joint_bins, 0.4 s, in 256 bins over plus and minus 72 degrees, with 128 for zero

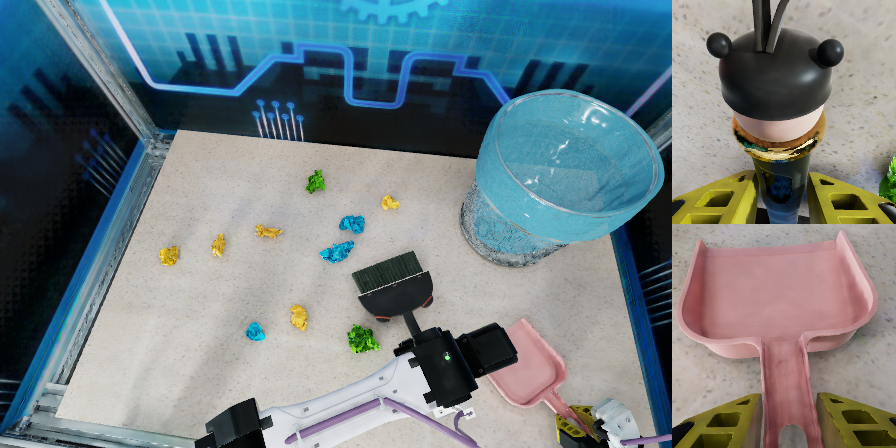R joints -58 89 34 -37 -50 -93, 213 -405 38, 64 43 -64, 56 -83 0, 25. L joints -61 145 136 -69 -15 90, 296 -143 66, 33 -5 -94, -46 86 -20, 23. Camera 174 -8 763, 45 7 -89, 13 -99 -1

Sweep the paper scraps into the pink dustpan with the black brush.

135 114 121 128 127 136 0 139 121 133 121 151 138 0
